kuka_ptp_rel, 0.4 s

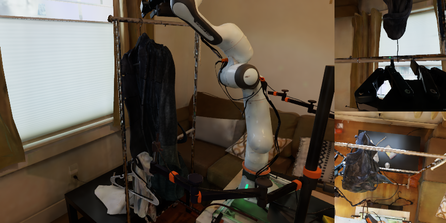R joints 22 12 35 -33 -63 87 39, 530 231 1205, 85 -23 -47, 26 97 0, 44. Camera -302 1075 1098, 61 -73 -31, -77 -64 0

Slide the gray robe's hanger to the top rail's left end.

PTP_REL {A1 0.09, A2 -0.11, A3 -0.28, A4 -0.09, A5 0.22, A6 0.06, A7 -0.01}
GRIP(44.3)
